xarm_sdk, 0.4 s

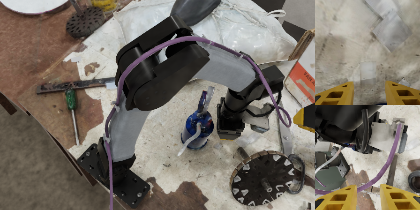R 295 -69 210, -17 73 -66, 49 -52 -70, 21. L 288 66 27, 1 -3 -100, -86 -51 0, 30. Camera -110 0 729, 42 32 -85, 61 -79 0
right.set_servo_cartesian([295.5, -69.1, 209.6, -133.4, -15.7, 27.7])
right.set_gripper_position(190)
left.set_servo_cartesian([288.2, 65.6, 26.6, 179.8, -1.5, -59.3])
left.set_gripper_position(276)

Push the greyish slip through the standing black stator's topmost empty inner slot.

right.set_gripper_position(185)
left.set_servo_cartesian([288.6, 68.9, 15.4, 180.3, -1.2, -59.4])
left.set_gripper_position(278)
